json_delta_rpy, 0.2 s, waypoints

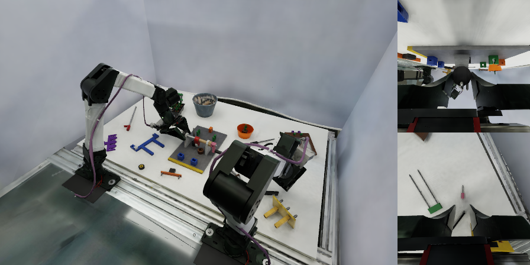R 283 -394 56, 59 -35 -73, -50 -86 0, 37. L 335 74 67, -1 -52 -86, 100 0 0, 46. Camera -290 -340 692, 68 37 -63, 47 -88 -1

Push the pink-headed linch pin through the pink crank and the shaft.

{"right": {"position": {"x": 4.8, "y": -3.1, "z": 2.9}, "rotation": {"roll": -0.4, "pitch": -1.4, "yaw": -1.1}}, "left": {"position": {"x": -0.1, "y": 0.0, "z": 0.0}, "rotation": {"roll": 0.1, "pitch": 0.0, "yaw": -0.1}, "grip": 0.01}}
